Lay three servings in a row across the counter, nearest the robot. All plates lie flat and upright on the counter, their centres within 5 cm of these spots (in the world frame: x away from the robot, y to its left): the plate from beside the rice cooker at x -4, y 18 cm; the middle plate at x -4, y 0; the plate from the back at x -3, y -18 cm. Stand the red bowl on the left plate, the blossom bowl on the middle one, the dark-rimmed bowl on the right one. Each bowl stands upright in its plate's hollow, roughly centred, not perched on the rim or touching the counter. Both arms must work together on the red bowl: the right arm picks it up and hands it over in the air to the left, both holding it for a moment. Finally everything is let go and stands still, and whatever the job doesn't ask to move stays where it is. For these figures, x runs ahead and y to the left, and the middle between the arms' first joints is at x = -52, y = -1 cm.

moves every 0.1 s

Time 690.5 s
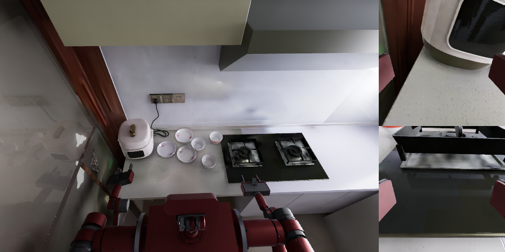C549 R609786383498540592600498503092e625781242 L392777397496533594595472514092e407793261

L518501498499502503460
R501503499 L535501497499505507460
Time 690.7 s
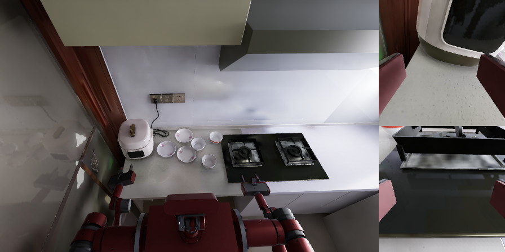C549 R609786383498540592600498503092e625781242 L398778397498534594596475512060e410793261

R502503499 L549502496498507509460
R501502499 L557503495497508511473
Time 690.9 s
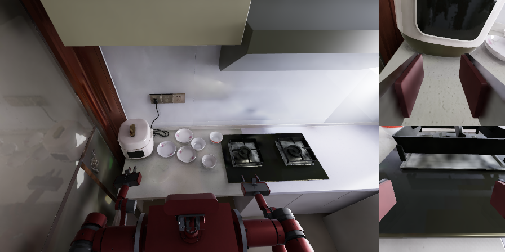C549 R609786383498540592600498503092e625781242 L409778396500536593598483506030e416793260

R501503499 L561503496496509513491
R501503499 L562503498496510514500
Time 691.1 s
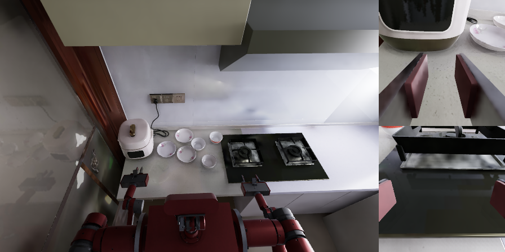C549 R609786383499540592600498503092e625781242 L421779395503539592600493500025e423792261

R501502499 L563502500495512515500e523498515
R501502499 L563502501495513517500e520499521
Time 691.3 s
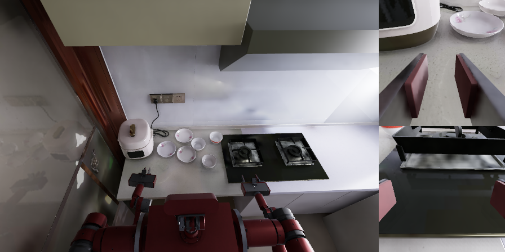C549 R609786383499540592600498503092e625781242 L435781395506545589599505491025e428792264

R501502499 L563500504495513519500
L563501506495514519500
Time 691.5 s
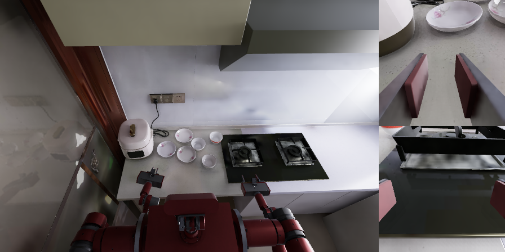C549 R609786383499540592600498503092e625781242 L448782396509550586596518480025e433791270

L563500509495515520500
L562501510494516522500
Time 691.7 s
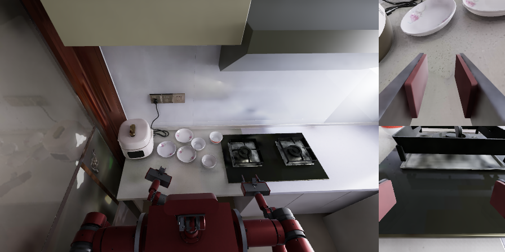C549 R609786383499540592600498503092e625781242 L461783398510557582589531468025e437790278

L562500512493517523500
L561499514493518524500
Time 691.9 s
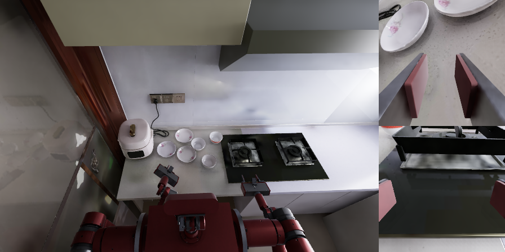C549 R609786383499540592600498503092e625781242 L473784400509564577577544454025e442788289

L559499515494518524500
L558499516494518524500
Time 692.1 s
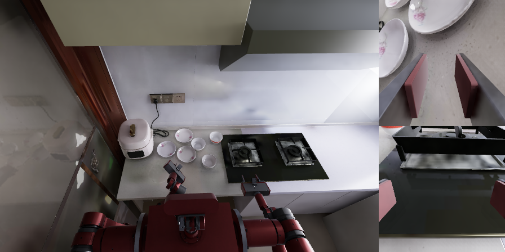C549 R609786383499540592600498503092e625781242 L485785403507570571561553442025e448783299

L554498517493518523500e537468541
L550497517493517522500e538464537
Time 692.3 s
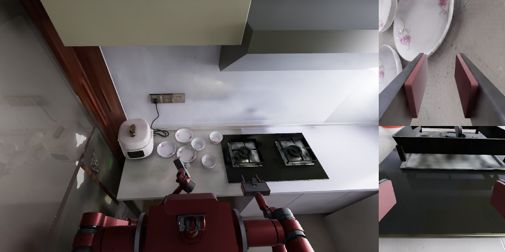C549 R609786383499540592600498503092e625781242 L496786406504575566543559431025e455777308

L541497514495514518500
L533497512496511515500
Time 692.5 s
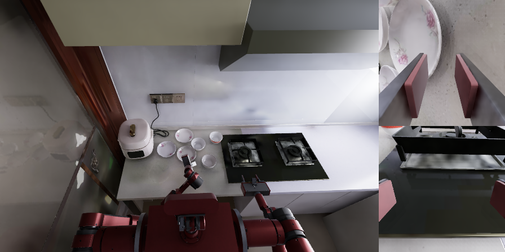C549 R609786383499540592600498503092e625781242 L504786409500578562528560425025e460771314

L518497508498506508500
L507495504
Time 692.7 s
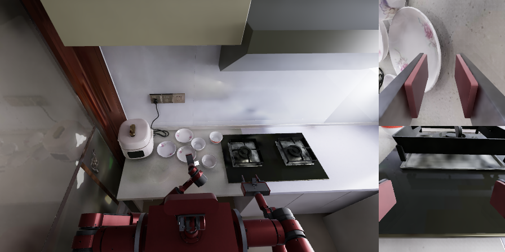C549 R609786383499540592600498503092e625781242 L507786410498579561523560423025e461768317

L502498502
L502498501
L502498501
L502498502
L502498502
L502498501
L502498501
L502498502
L502498502
L502497502
L502498501
L499508509
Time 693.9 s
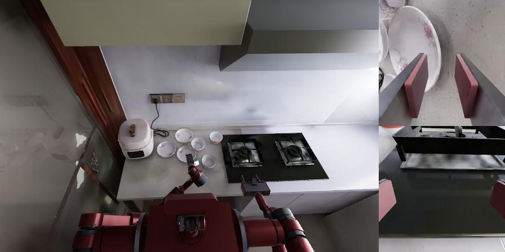C549 R609786383499540592600498503092e625781242 L507786411498579561523560423025e461768317

L495520517
L496518516
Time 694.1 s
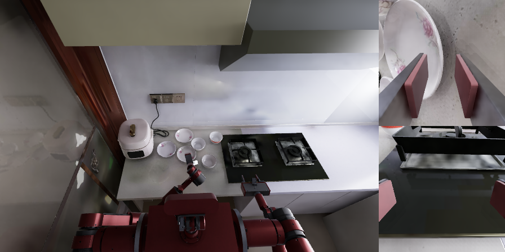C549 R609786383499540592600498503092e625781242 L505791414498579561523560423025e459769318

L499512512
L501509509501500499483
